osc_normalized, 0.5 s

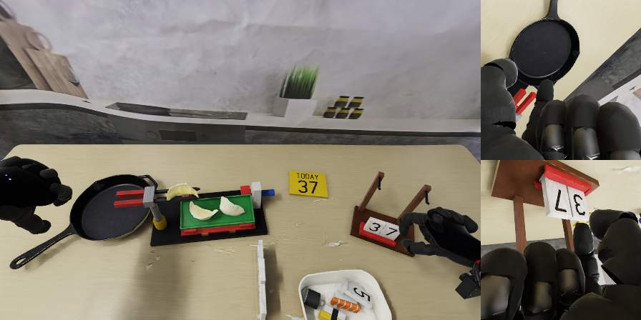R 427 -349 108, 20 62 -76, -96 29 -1, 6, tips -29 -155 181, -15 -163 178, -26 -129 97, -21 -133 86, 2 -125 79. L 413 332 222, 0 8 -100, 100 0 0, 33, tips -39 128 201, -18 166 196, -20 121 110, -9 124 99, -1 121 84. Camera 163 -12 615, 70 1 -72, 0 -100 -1

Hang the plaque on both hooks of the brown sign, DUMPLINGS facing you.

[-0.066, 0.397, 0.237, -0.419, 0.077, 0.154, 0.59, -0.023, 0.021, 0.010, -0.019, -0.037, 0.023, 0.000, 0.000, 0.000, 0.000, 0.000, 0.000, 0.000, 0.000, 0.000, 0.000, 0.000, 0.000, 0.000, 0.000, 0.000, 0.33, 0.000, 0.000, 0.000, 0.000, 0.000, 0.000, 0.000, 0.000, 0.000, 0.000, 0.000, 0.000, 0.000, 0.000, 0.000]
